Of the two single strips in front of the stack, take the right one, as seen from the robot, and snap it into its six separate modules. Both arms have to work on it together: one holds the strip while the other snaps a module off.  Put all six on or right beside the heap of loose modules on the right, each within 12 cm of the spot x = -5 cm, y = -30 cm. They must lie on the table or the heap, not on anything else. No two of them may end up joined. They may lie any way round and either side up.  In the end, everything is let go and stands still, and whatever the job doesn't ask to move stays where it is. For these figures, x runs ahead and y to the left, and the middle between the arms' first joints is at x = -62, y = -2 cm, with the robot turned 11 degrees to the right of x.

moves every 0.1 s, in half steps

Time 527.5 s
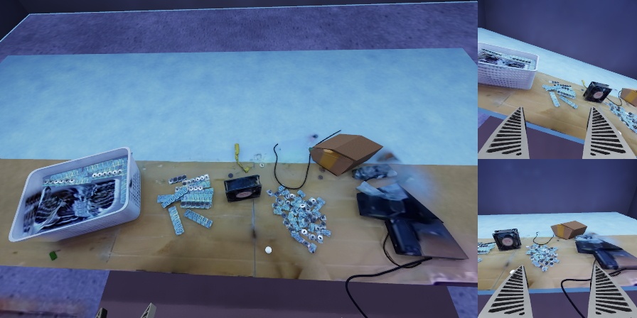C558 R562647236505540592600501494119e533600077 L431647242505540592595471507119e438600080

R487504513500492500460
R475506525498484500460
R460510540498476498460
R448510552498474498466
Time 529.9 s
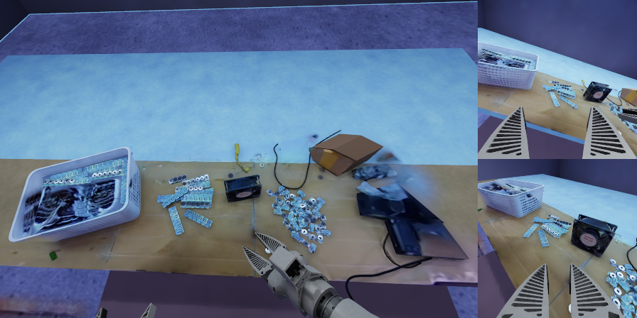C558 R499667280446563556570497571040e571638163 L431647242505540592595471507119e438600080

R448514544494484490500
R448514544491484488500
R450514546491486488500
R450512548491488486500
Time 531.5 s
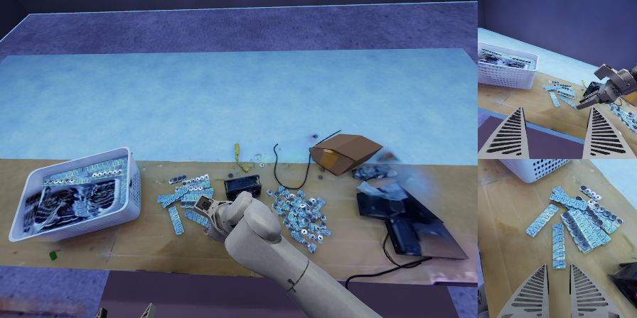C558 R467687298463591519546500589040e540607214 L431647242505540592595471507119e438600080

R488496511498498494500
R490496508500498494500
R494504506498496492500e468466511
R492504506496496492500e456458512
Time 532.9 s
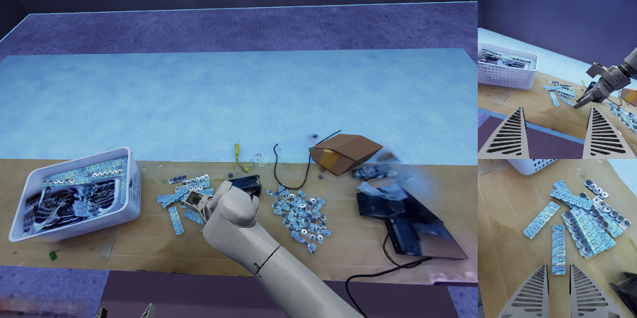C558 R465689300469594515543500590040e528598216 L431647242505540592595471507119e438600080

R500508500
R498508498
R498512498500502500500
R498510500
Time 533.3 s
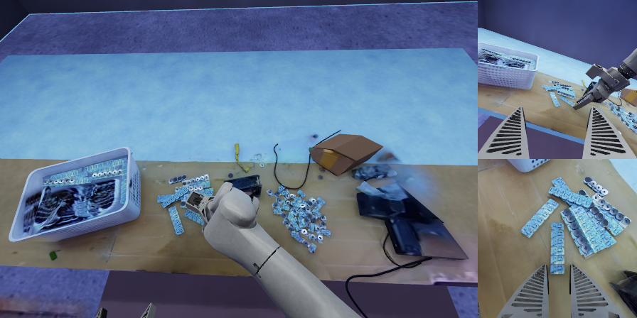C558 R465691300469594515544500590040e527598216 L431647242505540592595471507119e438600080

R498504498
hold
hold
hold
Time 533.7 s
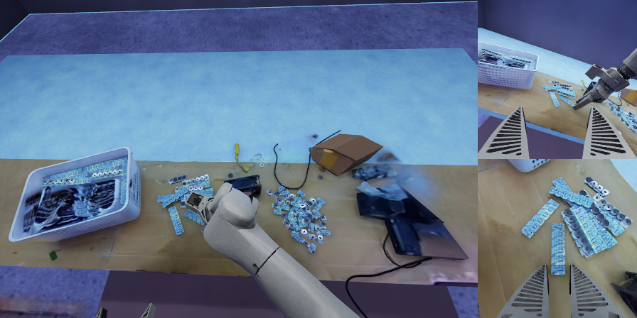C558 R465691300469594515544500590040e527598216 L431647242505540592595471507119e438600080

hold
R500504500
R498506498
R498504498500500500460 L511508514502510502460e444514509
R496500500500500500460 L523514525502520504460e415532520
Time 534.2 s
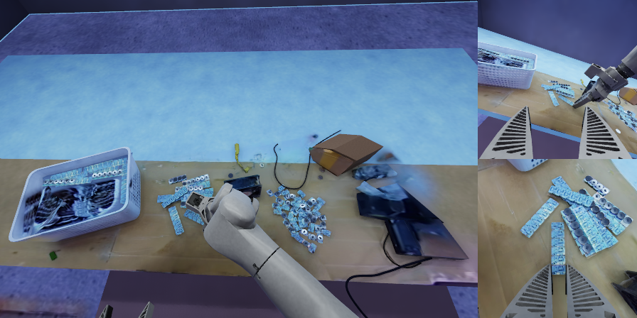C558 R465692300469594515545500590025e527598216 L432649243508540591596472504088e433602082

R498502500500500500477 L538520542504532506460
R498500500500498500477 L548524552506538506471
R498500500500498500477 L534514537504524502480
L534512537504524502500
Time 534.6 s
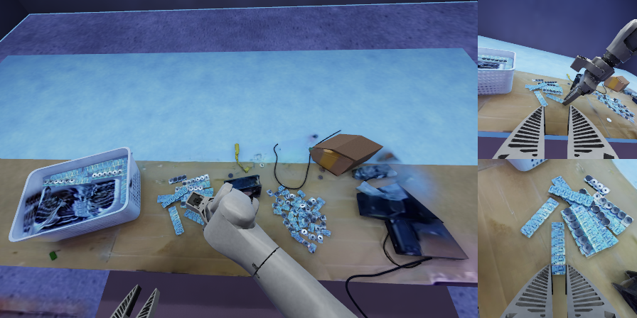C558 R465692300469594515545500589025e526598216 L439653251525538589595475484044e419612090

L542522544506534504500
L530516537504524504500e438530553
R500492500 L532512537504524504500
R502482500 L542520542506534506500
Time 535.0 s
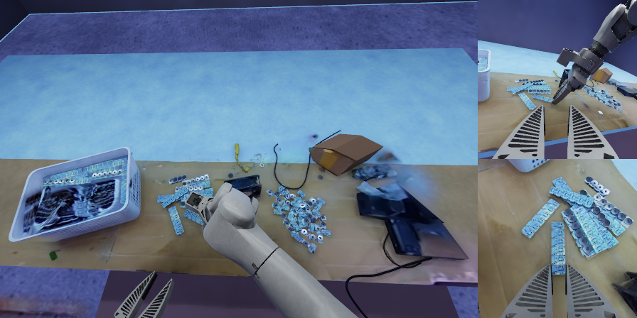C558 R465691300469594515544500590025e526598216 L445657257538537585592477468045e408617099

R504484500 L530514535504524504500
R518472497500494498490 L528512537506524506500
R532458491498490496490 L544522540506534506500
R528468497500492498490 L528516533504524506500
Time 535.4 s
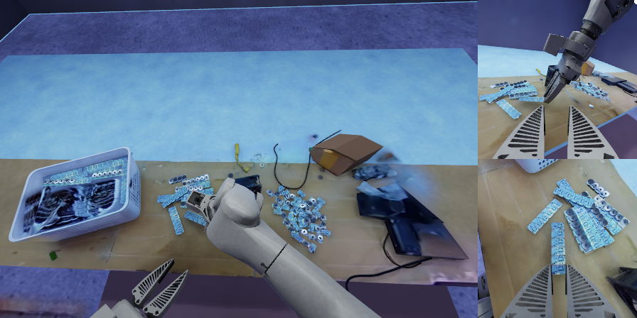C558 R468686298470594513540500592025e533598218 L453662264555536575583481448045e397622116

R542474498500490496490 L524512533504522506500
R559476487500484494490 L538520534504528506500
R556474493500486494490 L530516535506524506500
R562480493500486494490 L530514535506526506500
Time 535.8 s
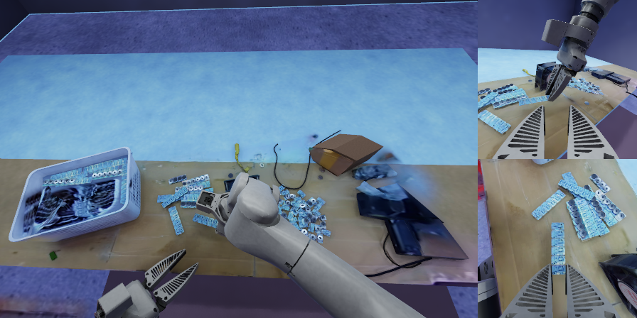C558 R477682295472595509531500595025e544597221 L460666269567536565573485434045e391624130

R568480491500482494490 L538522534506530506500
R560484495502486496490 L528516535506524506500
R560486495502486494490 L528514535506524506500
R567490487500482494490e568474505 L540520534506530506500
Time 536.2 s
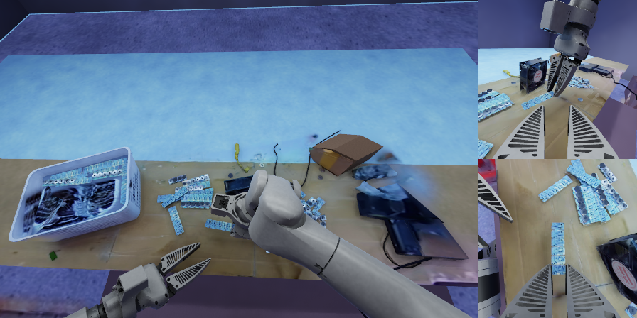C558 R489680292475597505521500598025e556594222 L468671274577536552559488420045e387624146

R560490491500484496490e558472503 L530514535506526506500
R560488495502484496490 L528510535506524506500
R563492487500482494490 L537518532506528506500
R558494489500486494490 L531512531506524506500
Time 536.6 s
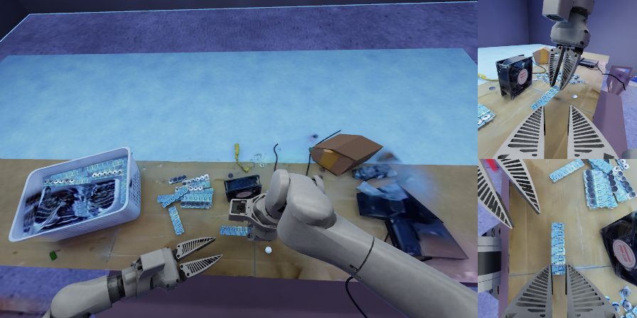C558 R502680290478597502510500600025e567590221 L476676278585538538544492410045e388624164

R560498491500484496490 L534510535506526506500
R567502487500480494490 L545518530506532506500
R554502492500486494490e540470496 L533508531506522504500
R536500494500488496490e528468499 L533502531508520504500e518472587
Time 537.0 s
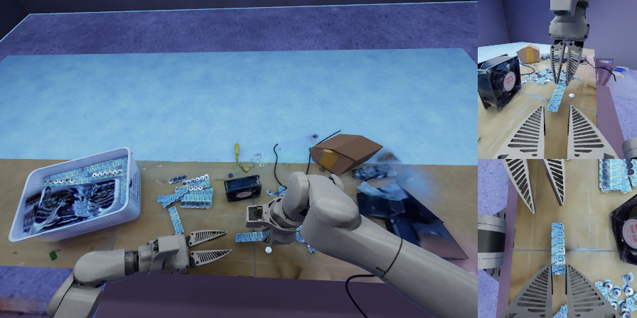C558 R512681287481598499500501600025e574588220 L483679282589539525529495404045e391622180

R526492501502490498490 L541514516506526504500e524466595
R524496499502490498490 L529506525506524504500
R516498495500494500490 L517492525506512502500
R510498500 L521498515504510502500
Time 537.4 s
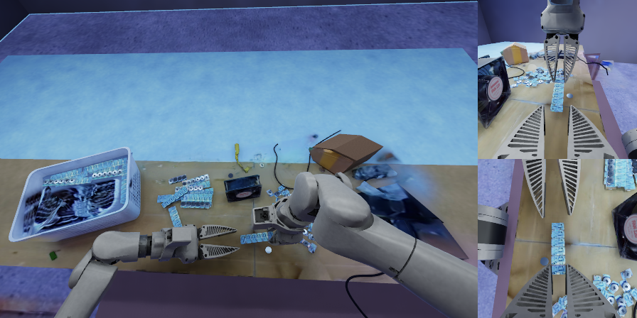C558 R517681286482598499495500600025e578585219 L490682284590541512514498401045e397617196

R508500500e506480504 L522508505502514502500e520472553
R506500498e506476504 L522506507502514502500e523466557
R506492506 L511494518504508502500
R502492504 L509492512
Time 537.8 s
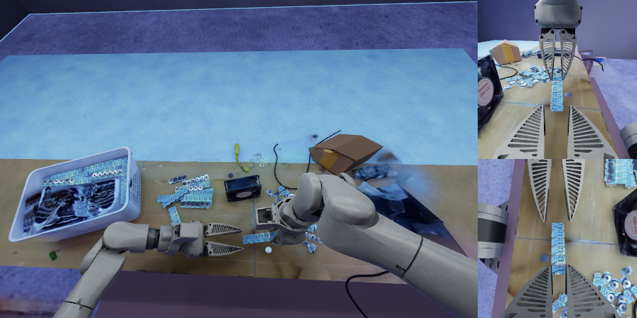C558 R518681286483598499495500600025e579582219 L493684285590542506507500400045e401613204

L510496504
L510502500e503484516
L512504499e503482518
Re498482506 L501498512
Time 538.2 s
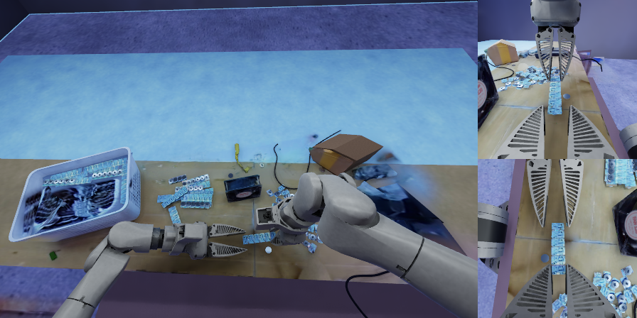C558 R518682286482598499495500600025e580582220 L496685284590543505505499400045e401611206

Re498480506 L500496510
R498492508 L504498504
L508500504
L508500504e505490512
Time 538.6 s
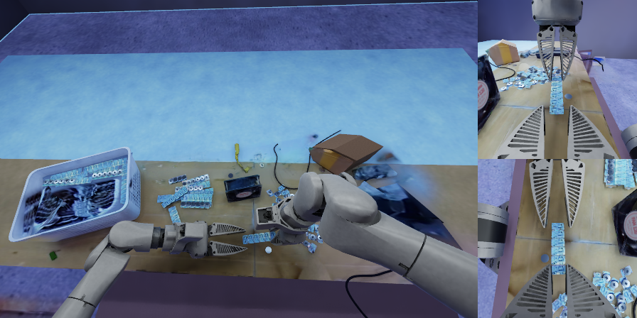C558 R518681286482598499494500600025e580580220 L497686285590543505506499400045e402611207

L504498504e503490512
L494494508
L498494506
L500496504
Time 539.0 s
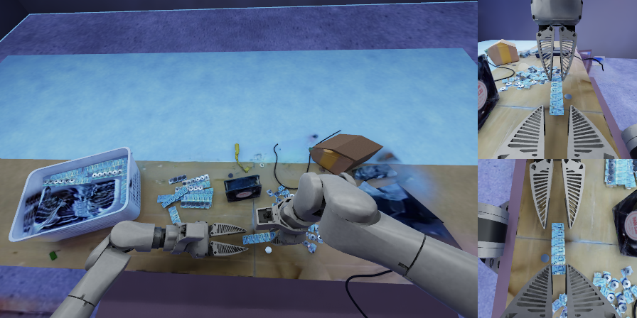C558 R518681286482598499494500600025e580580220 L497686285590543505506500400045e401610207

L500496504
hold
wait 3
L500500500500500500460
L500500500500500500460
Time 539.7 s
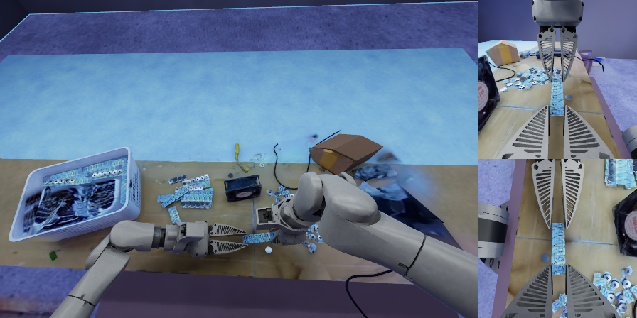C558 R518681286482598499494500600025e580580220 L497685285590542505506500400026e401610208

L500500500500500500474
L500500500500500500476
L500500500500500500476
L500500500500500500476
R500502500499500514490
R502502500497500528490
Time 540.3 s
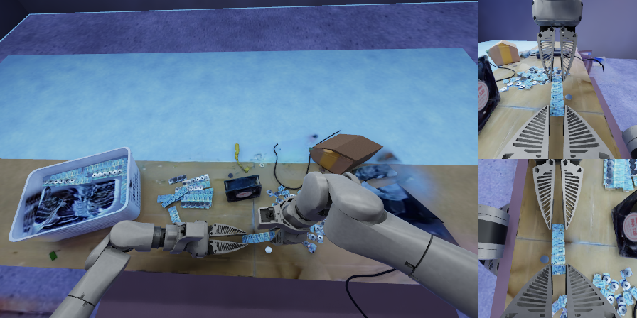C558 R518681286476597499494500600025e582581218 L496685285590543505506500400026e401610208

R506506498498500536490
R508508498498500540490
R508508498496502542490 Le500488510
R510510496496502542490 Le501486512
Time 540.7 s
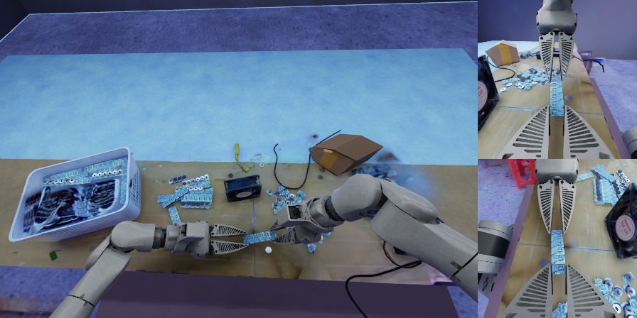C558 R518681287451587497494500600025e589588212 L497685285591542505506500400026e401609208

R508510496496500542490 L496498502
R510510494496500540490
R522510495497500522490 L500506496
R528506493498500506490 L500506496
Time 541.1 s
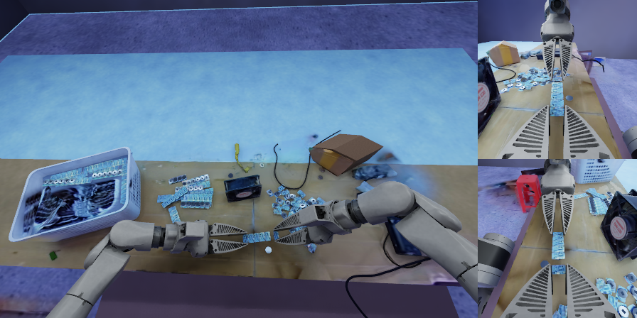C558 R521682287434575496494500600025e589596208 L497685285590542505506500400026e401608209

R528502503500500492490
R532506507501500482490 L498498504e503488512
R527518511501500468490 L500496504e503486512
R521522517502502462490 L494494508
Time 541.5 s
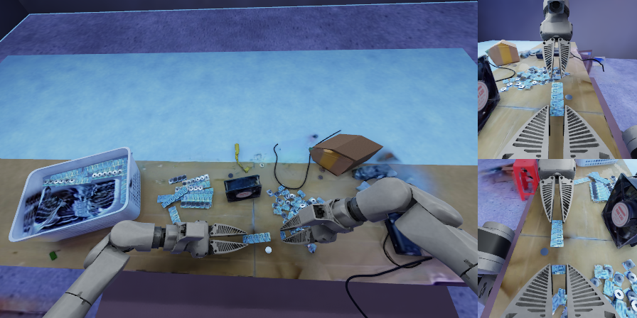C558 R527685288446584496494501600025e589593210 L497685285590543505506500400026e401607210

R509522516502500466490e489462525
R505524512503500472490e483472523
R499516512503500486490 L502502496
R498514504
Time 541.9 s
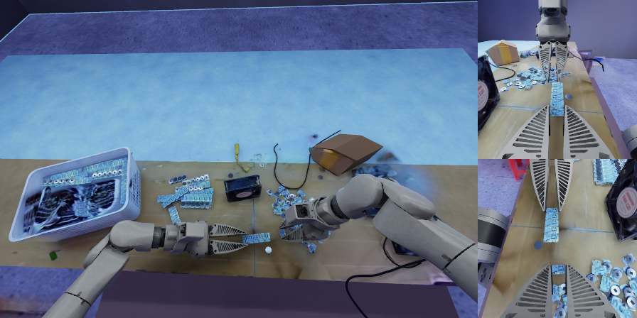C558 R527688290458591498494500600025e587588213 L497685285590543505506500400026e401606210

R504512500 Le504490510
R504510496 Le505488512
R504506496500498498514 L496496506
R504506496500500498512
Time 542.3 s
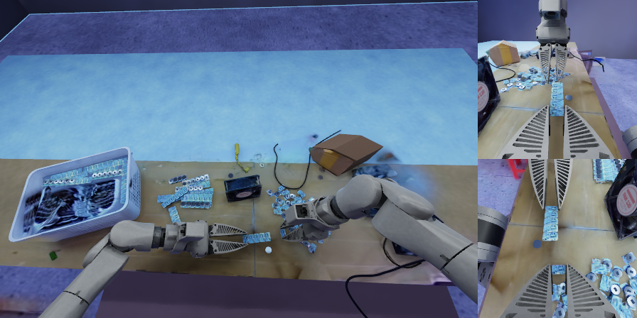C558 R527689290459591498494500600029e587588213 L497685286590542505506500400026e401605211

R500488496500500490511
R498472494499500482500 L500504498
R488460499503498472507e485442529
R480460495502498464507e468438537
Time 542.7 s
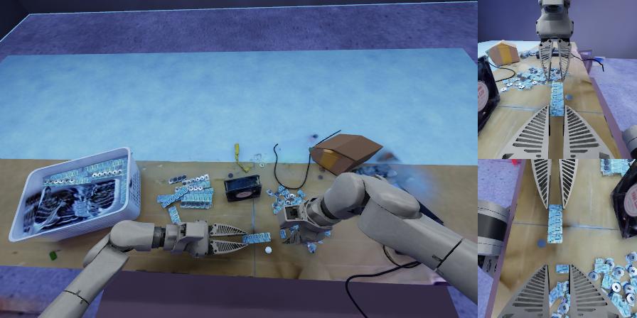C558 R527686288473596497494501600039e585582216 L497685285590543505506500400026e401605211

R464460498504498464500
R462470496504498464500
R476484495503498476500 Le504492510
R476492497503498486500 Le504490510
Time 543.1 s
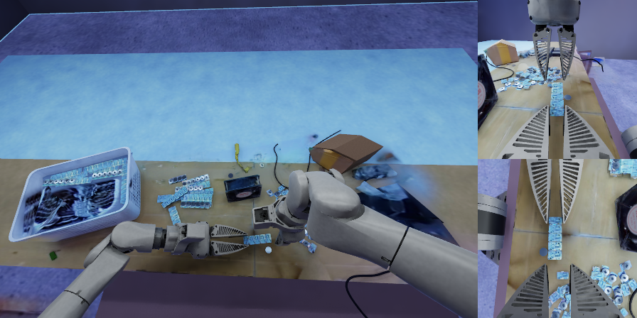C558 R521681287492600499493500600041e575575223 L497686285590542505506499400026e401604212

R482500495501500488500 L496496506
R480500495501500488500
R486498499501500488500 L500502496
R494498500502500492500 L500504496
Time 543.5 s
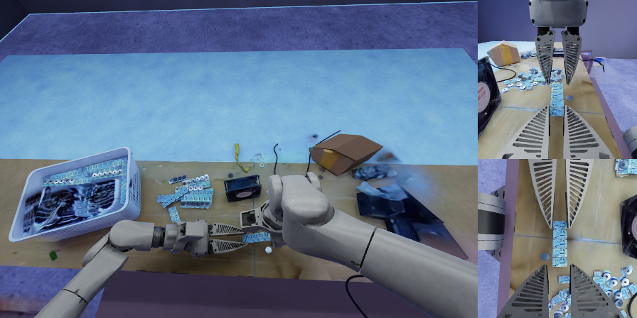C558 R517682286499600499493500600041e569575225 L496685286590542505506500400026e401603212

R494500500 L500504496
R496504500e492490504 L502498500
R494506500e490490504
R490500504
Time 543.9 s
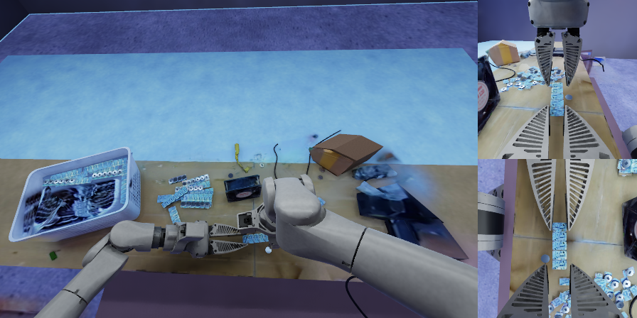C558 R516683286500600500493500600041e567574226 L497685285590543505506500400026e401603212

R488502503 Le506492510
R492504498 Le506492510
R496504496 L496494508
R498502496
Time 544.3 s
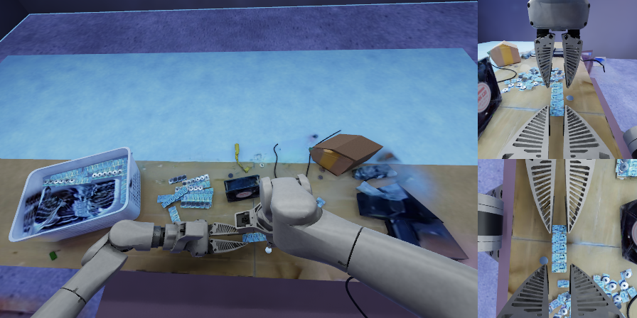C558 R515683286500600501493499600041e566574226 L496685286590542506506500400026e401602213

R498502496 L500506494
R498502496 L502504494
hold
hold
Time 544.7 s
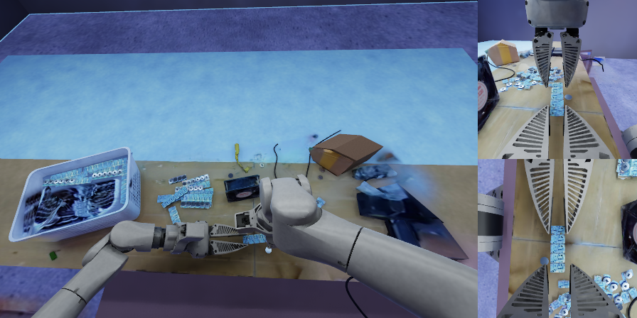C558 R515683286500600500493500600041e566574226 L497685285590543505506500400026e401602213

hold
hold
hold
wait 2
R500500500500500500460
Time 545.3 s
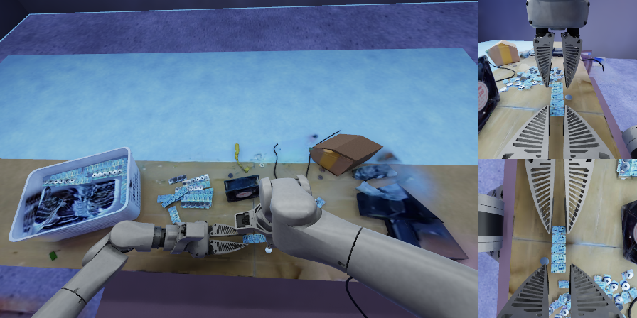C558 R515683286500600500493500600033e566574226 L497685285590543505506500400026e401602213

R500500500500500500460
R500500500500500500476
R500500500500500500476
R500500500500500500476
R502502500499500514490
R502502500497500528490
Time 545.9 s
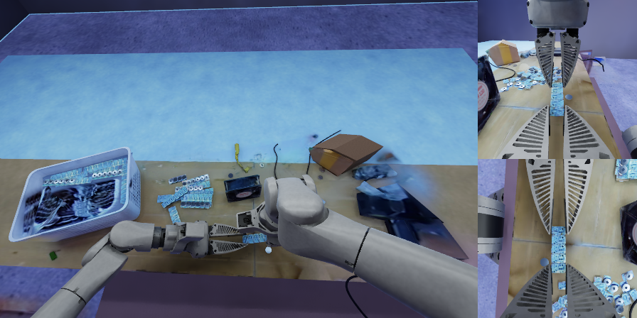C558 R515683286497600500493500600025e568574225 L496685285590543505506500400026e401602213

R506504500496500538490
R506506500496500542490
R506508500498500542490
R508508498498502542490
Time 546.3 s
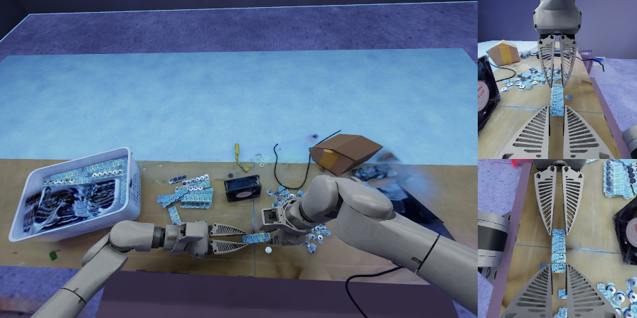C558 R515684286467594498493500600025e583581218 L496685285590542505506500400026e401602213

R510506498496502542490
R512506499496500542490
R522504499497500524490
R532502499498500508490
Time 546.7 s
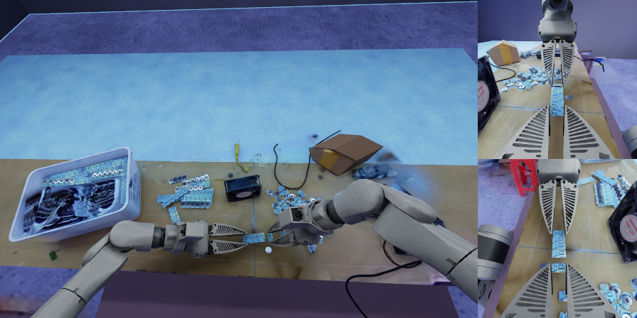C558 R517684286447585496493501600025e590587212 L497685285590542505506500400026e401602213

R536498494502500492490
R544500490503500482490
R545506484503500468490
R543508484504500462490
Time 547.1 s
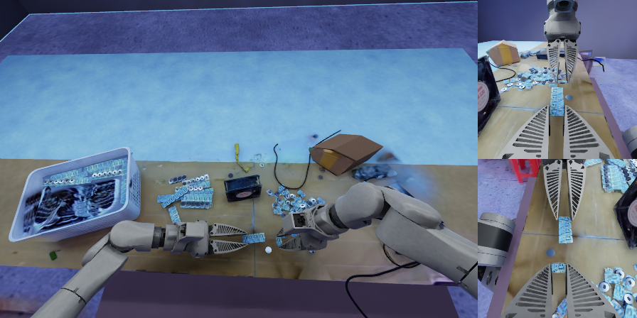C558 R525686282461592497494501600025e592583211 L497685285590542505506500400026e401602213

R531514485504500466490
R523522487503500472490
R514522493501500484490
R506514500502498494490e496514498
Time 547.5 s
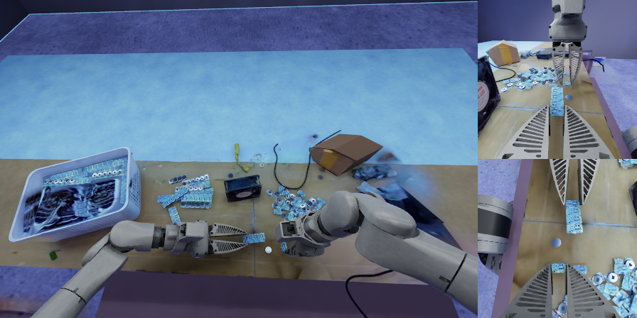C558 R528690280475597498495501600025e591580213 L497685285590542505506500400026e401602213

R506508502e502514496
R506510494
R508504498500500498514
R508502500500500498511
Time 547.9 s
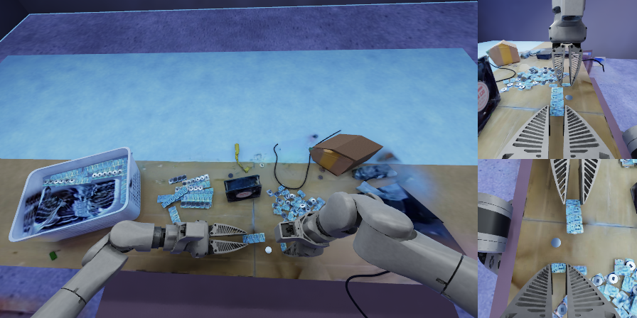C558 R528691280475597498494500600029e590581213 L497685285590542505506500400026e401602213

R502484504500500494510
R496468506501500488500
R477460513503500484507
R465462516503500480507
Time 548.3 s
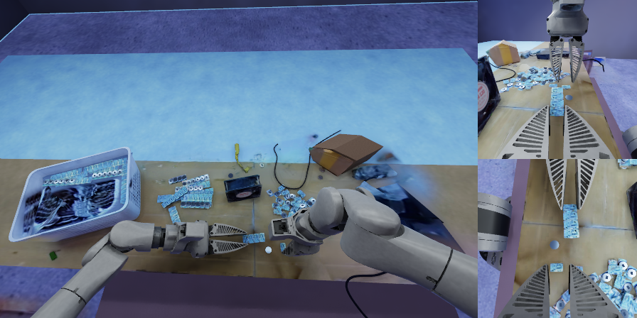C558 R526686281482598499495501600037e588579216 L497685285590542505506500400026e401602213

R455472518501500478505
R455480520501500478500
R471488515501498486500
R474494511502498490500
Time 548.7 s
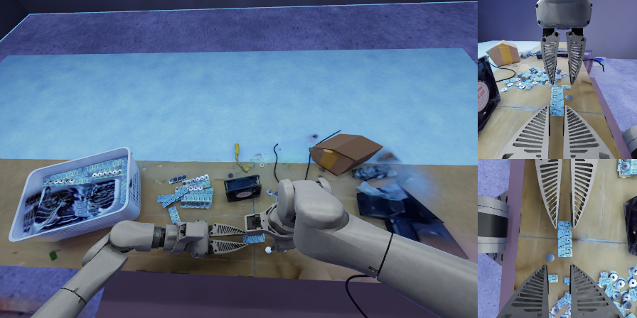C558 R518682283494600499495501600041e574576223 L497685285590542505506500400026e401602213

R480500511502500492500
R476500509502500492500
R482502507502500494500
R488504505
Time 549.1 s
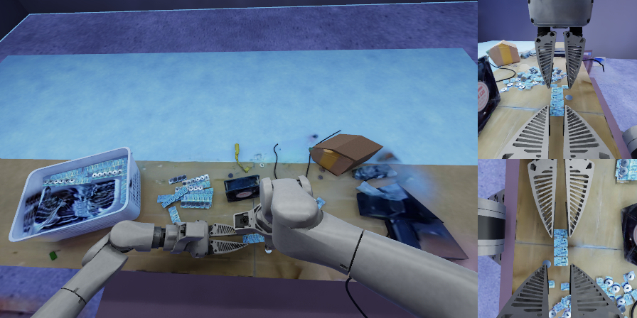C558 R513682285498600500495500600041e566576225 L497685285590542505506500400026e401602213

R492506502
R494506502
R492506502
R492506502e484494505
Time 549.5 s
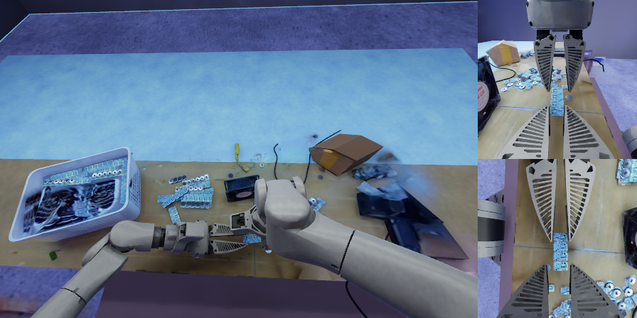C558 R511684285499600499495501600041e564577226 L497685285590542505506500400026e401602213

R492506502e484494505
R494500506
R496498506
R498498504
